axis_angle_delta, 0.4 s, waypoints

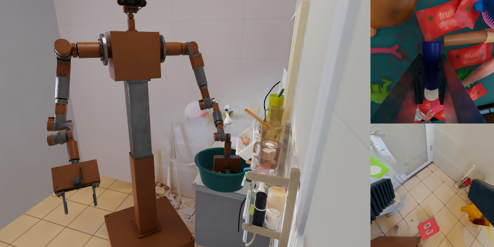R 593 -392 272, 73 -1 -68, 1 -100 2, 88. L 403 420 19, 2 -1 -100, -45 -89 0, 11. Base. Camera 1354 -358 833, -83 43 -34, 46 89 0

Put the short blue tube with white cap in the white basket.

right position: 0.0 0.0 0.0
left position: -0.5 0.0 3.3; rotation: 0.26 0.89 -0.37 1.2; gripper: 0.0
base: 0.0 0.0 0.0
